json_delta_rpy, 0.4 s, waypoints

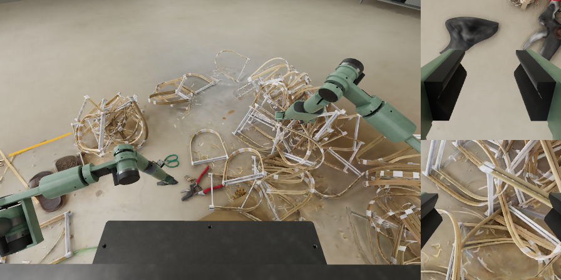R 725 -337 318, 56 -8 -82, -14 -99 0, 75. L 557 201 123, 28 -16 -95, -43 -90 2, 39. Base. Camera 106 -1 899, 66 0 -75, 0 -100 0

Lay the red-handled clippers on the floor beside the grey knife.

{"right": {"position": {"x": -0.2, "y": -0.2, "z": -0.1}, "rotation": {"roll": 0.0, "pitch": 0.0, "yaw": -0.1}}, "left": {"position": {"x": 68.1, "y": -134.7, "z": -16.1}, "rotation": {"roll": -1.8, "pitch": -5.0, "yaw": -3.8}, "grip": 0.53}, "base": {"forward": 0.0, "left": 0.0, "turn_left": -0.1}}
